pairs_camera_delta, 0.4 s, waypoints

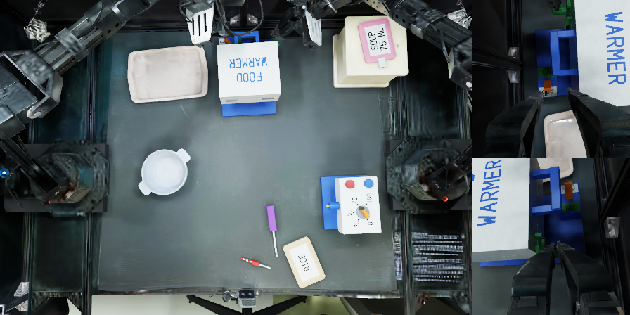R 97 -302 771, -75 20 64, -5 -97 24, 0. L -31 -305 732, 50 2 87, 5 100 -6, 25. Camera 871, -2 -7 -100

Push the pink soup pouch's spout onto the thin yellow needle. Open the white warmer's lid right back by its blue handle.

R: position x=+39 y=-2 z=-31 rotation rx=-2.6 ry=+5.3 rz=+6.7 | L: position x=+0 y=+0 z=+0 rotation rx=+0.4 ry=-0.3 rz=+0.3 grip=-1
